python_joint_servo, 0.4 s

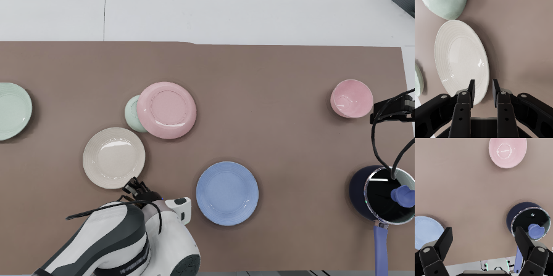R joints -4 1 7 -92 -3 94 13, 566 -377 328, 2 -4 -100, -15 -99 3, 88. L joints -54 -2 8 -139 51 123 -36, 435 201 68, 42 49 -76, -50 -58 -65, 28. Camera 459 6 755, 17 -2 -99, 0 -100 2
right.servo_j([-0.075, 0.014, 0.119, -1.608, -0.047, 1.641, 0.222])
right.gripper.move(0.088)
left.servo_j([-0.946, -0.042, 0.144, -2.432, 0.889, 2.153, -0.635])
left.gripper.move(0.028)

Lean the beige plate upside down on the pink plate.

left.servo_j([-0.918, 0.013, 0.155, -2.437, 0.931, 2.214, -0.662])
